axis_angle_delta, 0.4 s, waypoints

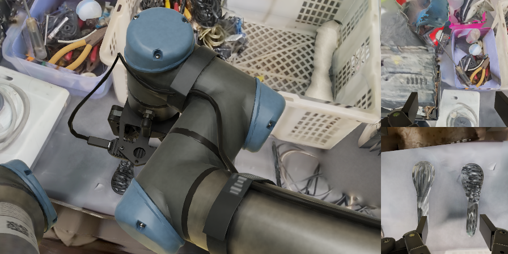R 279 50 122, 0 -1 -100, 0 100 -1, 63. L 376 395 435, 49 0 -87, 1 -100 1, 88. Camera -1 1 797, 44 -1 -90, 21 -97 12

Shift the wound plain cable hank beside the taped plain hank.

right position: 0.0 -6.8 7.4; rotation: 0.21 0.00 0.98 1.2; gripper: 8.8
